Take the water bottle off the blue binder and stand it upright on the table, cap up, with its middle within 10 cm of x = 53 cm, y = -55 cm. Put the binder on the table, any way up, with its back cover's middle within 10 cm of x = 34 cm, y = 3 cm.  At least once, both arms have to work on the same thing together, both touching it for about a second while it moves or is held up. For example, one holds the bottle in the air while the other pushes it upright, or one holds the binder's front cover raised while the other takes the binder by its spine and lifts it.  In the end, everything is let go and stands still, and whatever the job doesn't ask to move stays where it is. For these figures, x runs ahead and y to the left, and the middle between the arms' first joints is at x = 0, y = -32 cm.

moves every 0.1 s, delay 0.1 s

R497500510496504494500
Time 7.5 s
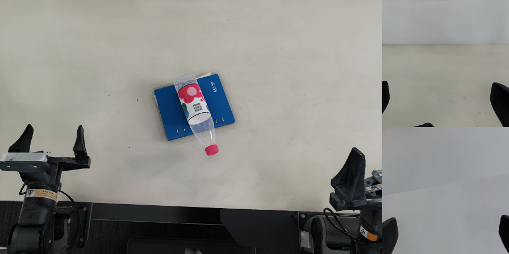C572 R569603282484426565597501525100 L429668306498521598600503501100

R494501521492507488500
R489503535487511479500
R485505543485514472500
R480510548484514465500
R477514549485513461500
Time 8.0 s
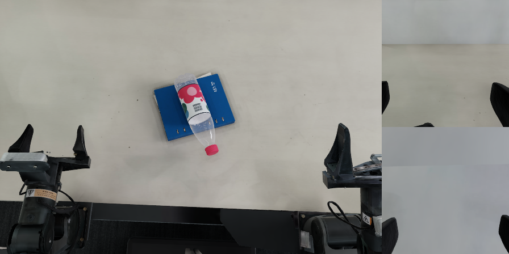C572 R565604294477443579597480514100 L429668306498521598600503501100

R473518548486511457500
R472520546488509456500
R470523542490506455500
R469526539492504455500
R467529536494501455500
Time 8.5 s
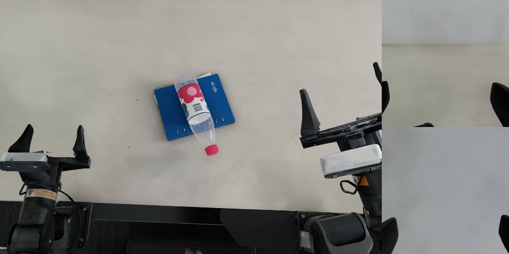C572 R554613313461479590570430514100 L429668306498521598600503501100

R467530533495499454500
R466531529496497454500
R467532526498495454500
R467534523499493455500
R468536520500491456500
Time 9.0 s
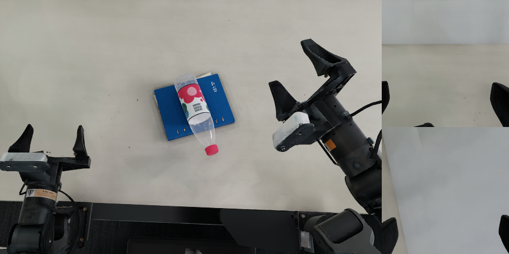C572 R540627325454514588515404523100 L429668306498521598600503501100

R468536517501488456500
R468537514501486457500
R468538511501484458500
R468540509500484459500
R469540506502482459500
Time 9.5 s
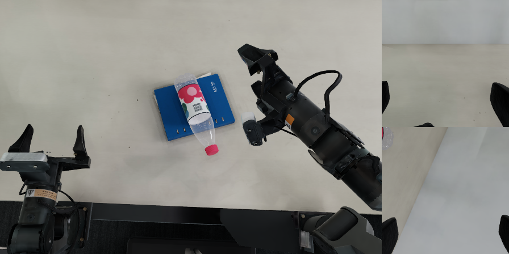C572 R527644331456545578452415522100 L429668306498521598600503501100

R470541504502481459500
R472542502503480459500
R474542500503479460500
R476544498502478461500
R478545497502477461500
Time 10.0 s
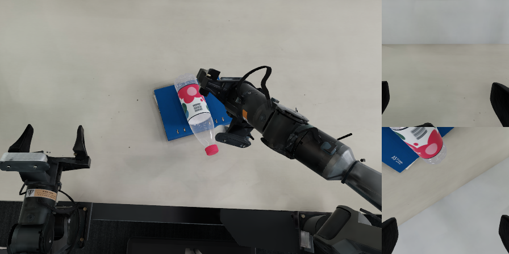C572 R515663331467568566411454502100 L429668306498521598600503501100

R482545495501478463500
R485544494501479465500
R491541495499484472500
R496538496498488477500
R499524498499493486500
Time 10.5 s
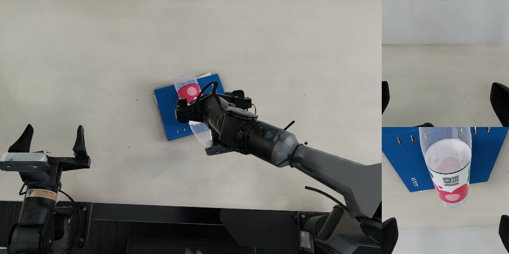C572 R509682328483581556403495477100 L429668306498521598600503501100

R500511500500496492500
R500501501501498496500
R500499502501499497500
hold
hold
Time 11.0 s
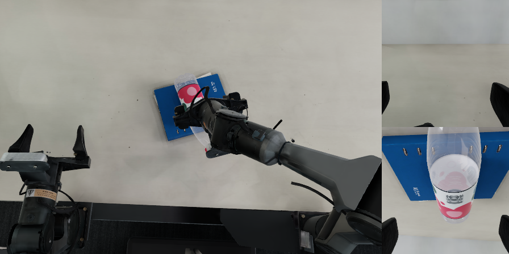C572 R509684328485582555403500475100 L429668306498521598600503501100

hold
hold
hold
hold
hold
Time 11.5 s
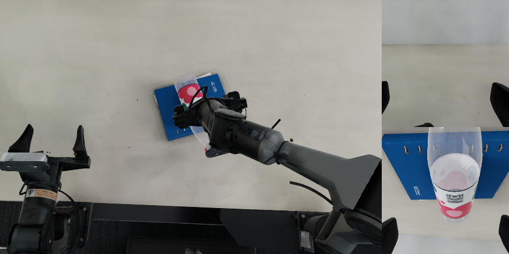C572 R509684328486582555403501474100 L429668306498521598600503501100

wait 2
R498509500499499500500
R495518500498498500500
R493530501496497500500
R491539501494496500500
R492544502494496500500
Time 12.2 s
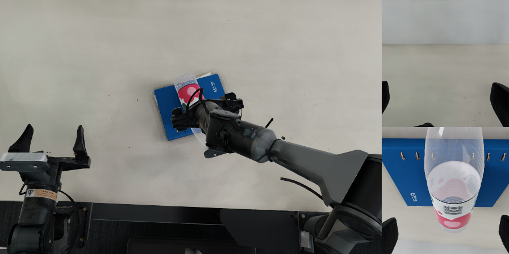C572 R507692328487584552405503470100 L429668306498521598600503501100

R494546504494496500500
R497535503496498501500
R499523502498499502500
R500511501
R501506500
